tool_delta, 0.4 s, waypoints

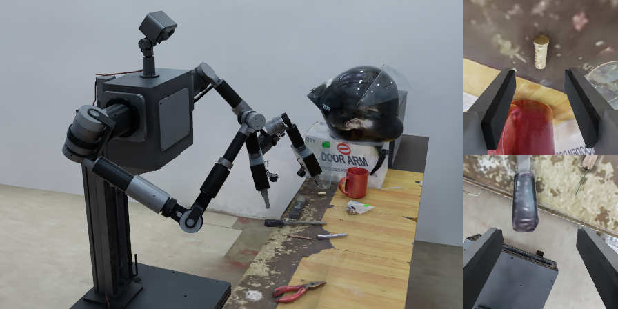R 116 759 1631, 25 97 0, 1 -1 -100, 45. L 328 808 1892, 45 89 8, -19 0 98, 31. Base. Camera 857, 0 34 94, 100 0 0

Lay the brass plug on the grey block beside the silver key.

R500500500500500500498 L500500513501499502499
